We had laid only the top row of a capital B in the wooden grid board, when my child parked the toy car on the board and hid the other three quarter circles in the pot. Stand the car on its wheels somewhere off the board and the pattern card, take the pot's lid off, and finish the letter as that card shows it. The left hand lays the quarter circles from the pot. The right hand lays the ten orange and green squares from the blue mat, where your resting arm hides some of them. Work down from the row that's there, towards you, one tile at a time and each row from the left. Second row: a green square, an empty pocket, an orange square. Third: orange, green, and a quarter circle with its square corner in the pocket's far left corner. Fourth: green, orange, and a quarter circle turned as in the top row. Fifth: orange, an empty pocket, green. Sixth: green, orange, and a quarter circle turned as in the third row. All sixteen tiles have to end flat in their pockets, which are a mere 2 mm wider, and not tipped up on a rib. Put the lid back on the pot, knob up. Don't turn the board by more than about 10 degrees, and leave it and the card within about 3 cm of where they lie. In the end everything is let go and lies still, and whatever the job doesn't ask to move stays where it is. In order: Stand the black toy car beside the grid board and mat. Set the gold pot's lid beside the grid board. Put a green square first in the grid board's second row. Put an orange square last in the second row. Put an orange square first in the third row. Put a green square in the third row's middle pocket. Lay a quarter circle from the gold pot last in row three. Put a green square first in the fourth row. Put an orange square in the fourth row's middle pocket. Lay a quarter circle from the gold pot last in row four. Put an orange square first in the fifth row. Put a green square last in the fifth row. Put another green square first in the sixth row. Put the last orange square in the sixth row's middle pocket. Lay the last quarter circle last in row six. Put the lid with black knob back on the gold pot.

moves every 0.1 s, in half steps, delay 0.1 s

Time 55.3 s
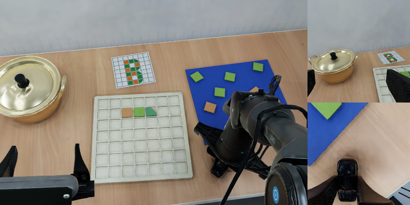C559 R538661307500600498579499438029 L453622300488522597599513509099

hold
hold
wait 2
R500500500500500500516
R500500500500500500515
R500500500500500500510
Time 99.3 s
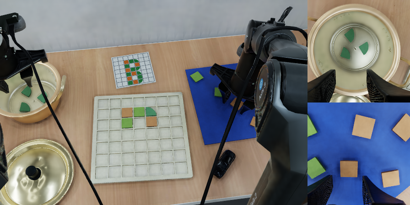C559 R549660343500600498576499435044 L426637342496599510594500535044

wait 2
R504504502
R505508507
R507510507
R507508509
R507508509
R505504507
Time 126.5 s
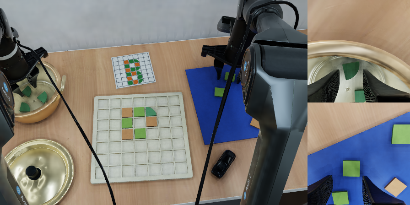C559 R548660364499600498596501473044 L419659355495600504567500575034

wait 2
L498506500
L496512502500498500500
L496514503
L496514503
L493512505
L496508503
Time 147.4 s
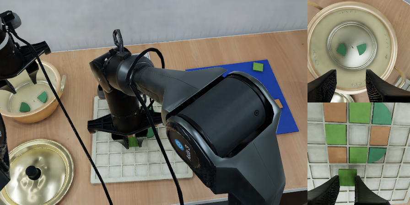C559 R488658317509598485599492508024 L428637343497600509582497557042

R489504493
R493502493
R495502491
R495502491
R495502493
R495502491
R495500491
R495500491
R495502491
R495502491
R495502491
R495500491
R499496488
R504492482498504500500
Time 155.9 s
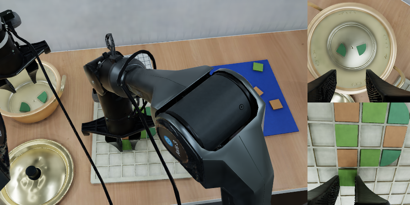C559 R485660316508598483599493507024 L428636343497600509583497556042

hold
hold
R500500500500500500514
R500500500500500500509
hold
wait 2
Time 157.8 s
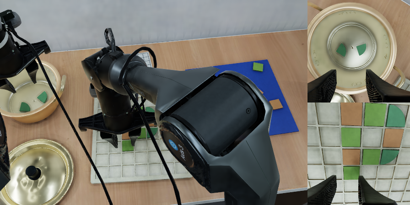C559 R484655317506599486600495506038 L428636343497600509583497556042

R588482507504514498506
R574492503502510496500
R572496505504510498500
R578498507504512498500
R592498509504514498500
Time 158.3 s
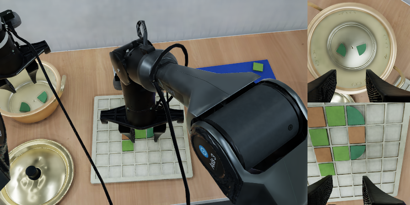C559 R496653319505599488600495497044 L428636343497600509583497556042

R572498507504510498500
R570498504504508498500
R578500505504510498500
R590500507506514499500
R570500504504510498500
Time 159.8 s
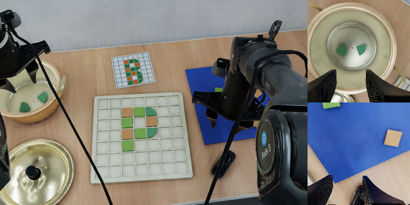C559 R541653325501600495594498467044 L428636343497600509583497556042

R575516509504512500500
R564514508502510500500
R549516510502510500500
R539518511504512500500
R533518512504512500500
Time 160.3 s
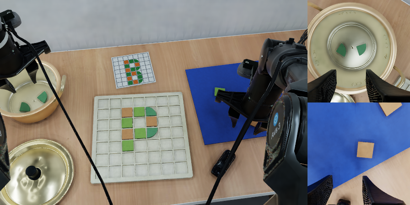C559 R552656326500600497591499459044 L428636343497600509583497556042

R527514511504510500500
R517508508504508500500
R515506506
R515508506
R515510506
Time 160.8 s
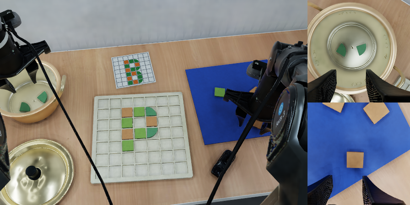C559 R557658328500600499589499454044 L428636343497600509583497556042

R513508506
R513506508
R513506508
R509506505
R506502503
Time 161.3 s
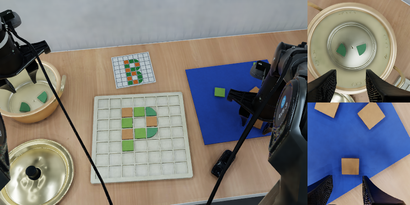C559 R559660329500600499588499453044 L428636343497600509583497556042

R504500502
hold
hold
hold
hold
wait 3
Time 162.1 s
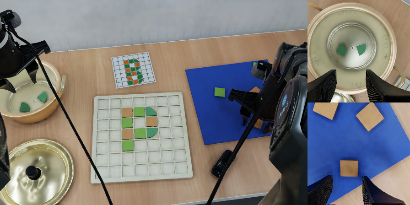C559 R559660329500600499588500453044 L428636343497600509583497556042

hold
R503504504
R505508509
R507510509
R507510509
R505508509
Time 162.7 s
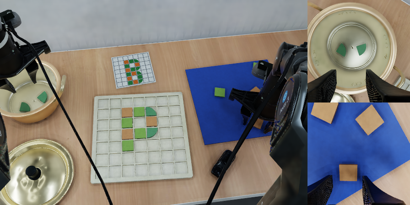C559 R560662331500600499588500453044 L428636343497600509583497556042

R503504506
hold
hold
hold
hold
R500500500500500500473
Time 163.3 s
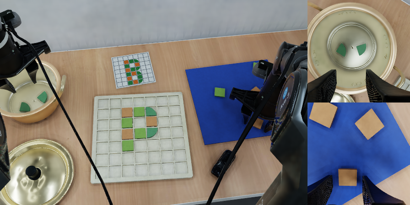C559 R561662332500600499588500453044 L428636343497600509583497556042

R500500500500500500473
R500500500500500500486
R500500500500500500494
R500500500500500500494
R500500500500500500494
R500500500500500500504
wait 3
R502490502502500498500
R503480506506500497500
R501464506506500499500
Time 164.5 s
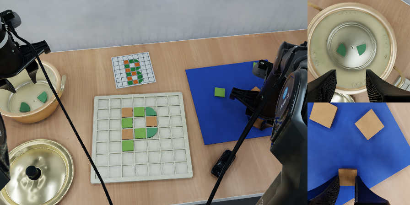C559 R561662332500600500588500453024 L428636343497600509583497556042

R502450504
R473454491500494500500
R443464473496488502500
R427476467494486501500
R418488460492484503500
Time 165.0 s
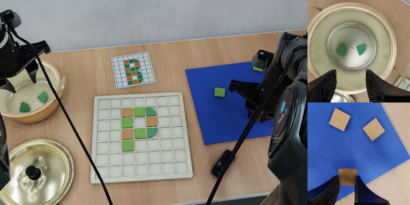C559 R557654333501600503590501457024 L428636343497600509583497556042

R415496455492486503500
R415498453492486503500
R413500453492486503500
R413500455492486503500
R415500455492486503500
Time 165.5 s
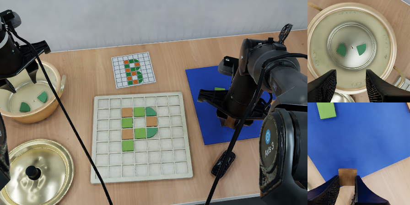C559 R539653326499600500595501469024 L428636343497600509583497556042

R415500453492488503500
R415500452492488503500
R417500452492486503500
R419502452492486503500
R419502452492486503500
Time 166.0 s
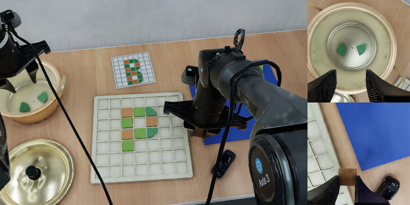C559 R522653320497600497598502479024 L428636343497600509583497556042

R421502452492486503500
R421502452492486501500
R421502452492486501500
R421502454492488501500
R421502456492488501500
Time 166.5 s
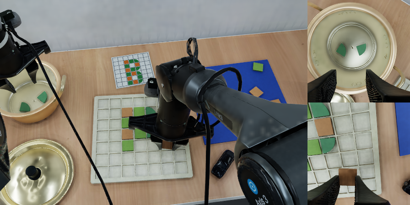C559 R503653312495600494600504492024 L428636343497600509583497556042

R422500460492488503500
R430500463494488501500
R449500470494490501500
R477510491494490499500
R495516509494490501500
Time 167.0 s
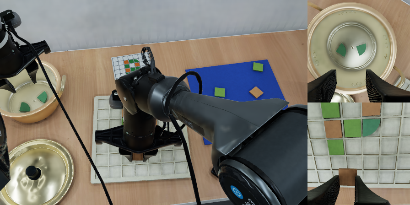C559 R490654307494599491600506500024 L428636343497600509583497556042

R504518519494488501500
R506514519496488502500
R505508513498492500500
R505508509
R503508510
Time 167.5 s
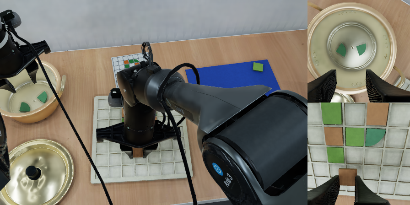C559 R491656311494599488600507506024 L428636343497600509583497556042

R505510513
R503508512
R503506510
R501506510
R501506506
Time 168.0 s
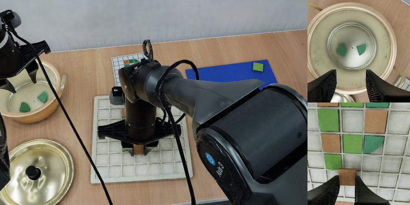C559 R491658313494599487600507506024 L428636343497600509583497556042

R502504504
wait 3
R503502504
R503504508
R505506511
R505508511
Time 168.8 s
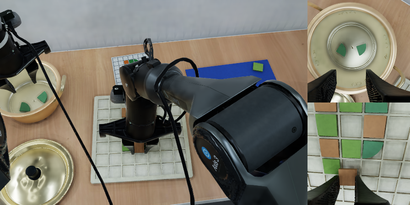C559 R492659315494599487600507506024 L428636343497600509583497556042

R505508511
R503506510
R503506508
R503506508
R503504504
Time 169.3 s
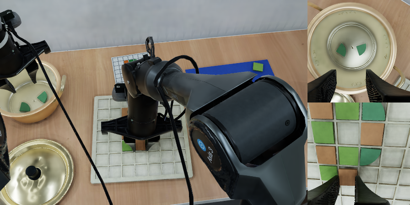C559 R492661316494599487600507506024 L428636343497600509583497556042

hold
hold
hold
R502500500500498500514
R500500500500498500509
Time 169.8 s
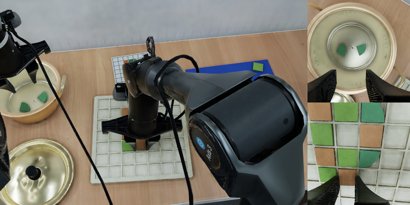C559 R492661317494599487600507506026 L428636343497600509583497556042

hold
hold
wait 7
R498490504504500502500
R497480506505500505500
R497464506505500505500
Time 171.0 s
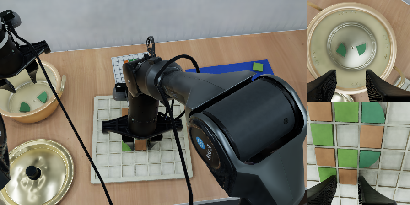C559 R492661317494599487600507507033 L428636343497600509583497556042

R497448506506500503500
R524450515504494500512
R554458521504488498512
R566468522504486498506
R573478527504482497500
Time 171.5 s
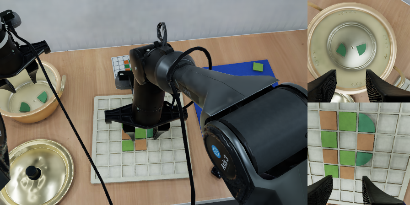C559 R497653321492599491599509511044 L428636343497600509583497556042

R577484529504482497500
R579488532504480497500
R581490532504480497500
R583492534504480497500
R581494532504480497500
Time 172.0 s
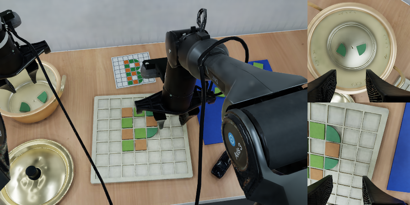C559 R511651328493599493597509522044 L428636343497600509583497556042

R581496532502480496500
R581498530502480496500
R579500530502480496500
R581500530500480496500
R583500530500480496500
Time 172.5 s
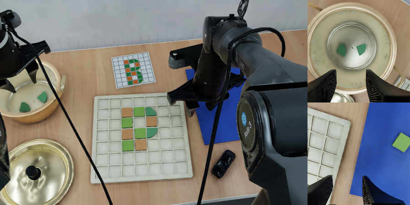C559 R527651336494600496594507534044 L428636343497600509583497556042

R581500528500480496500
R581500528500480496500 L500516516498502500491
R581500530500480496500 L498534534496504500491
R579500528500482496500 L495544544496504500495
R579502528500482496500 L498554536492506497500
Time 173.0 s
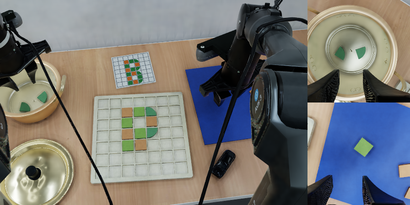C559 R543651343496600498589505546044 L427640346498600508583498556034

R579504526500482496500 L501558528490508497500
R574504523500482496500 L504558521490508497500
R553504512500486496500 L506540515494506499500
R539512507498486496500 L507534511494504499500
R532520506498486496500 L507532511
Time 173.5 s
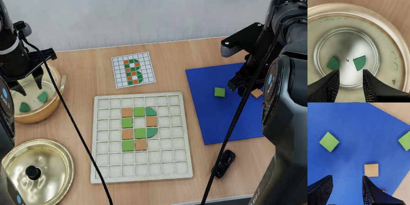C559 R557653349498600499583502556044 L427651350500600499584500554033

R531524508500486496500 L507532509496502500500
R529520508502488496500 L507530507
R521512507502492498500 L505520507
R517508506 L505514509
R515508506 L505512507
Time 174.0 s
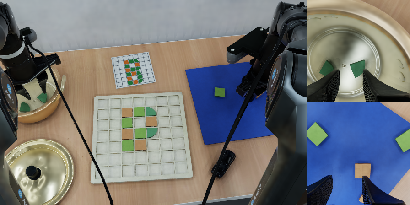C559 R561657350498600498579502562044 L427656350501600497584501554033

R515510506 L505512507
R515510506 L505514505
R515510506 L506514503
R515510508 L506516501
R511506505 L506512499
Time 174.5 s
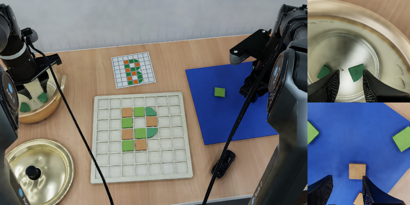C559 R564659351498600498578503562044 L427658351501600498585500553033

R508502503 L506510499
R506498501 L506508499
R504498500 L506508499
R504498500 L506508499
R504498502 L506508499
R504498500 L504506498
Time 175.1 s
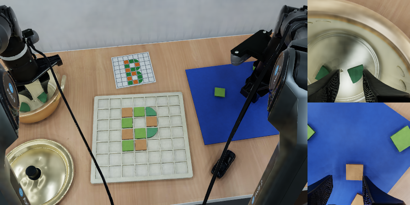C559 R564660351498600498578503562044 L428659351501600498585500553033

R504498500 L502504498
R504498500
R504498500
R504498500
R504498500
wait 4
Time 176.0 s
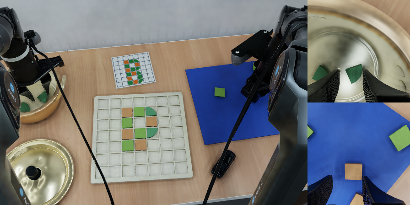C559 R565660351499600498578502562044 L428660351501600498585500553033

hold
L502504500
L502510502500502500500
L502512504
L502512504
L502510504
L502506502
hold
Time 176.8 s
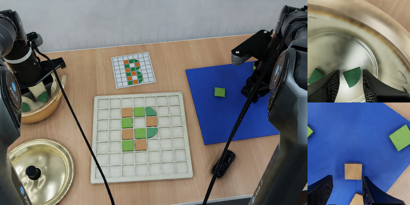C559 R565660351499600498578502562044 L429662352501600498585500553033

hold
hold
L500500500500502500484
L500500500500502500484
L500500500500500500493
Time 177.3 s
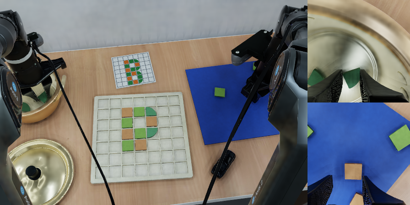C559 R565660351499600498578502562044 L429662352501600498585500553024

L500500500500502500495
L500500500500502500495
L500500500500500500495
L500500500500502500505
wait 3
L500490502502500500500
L499480506504500500500
L498464504
L498448504
L499404506514500504500
L499370506523500507500
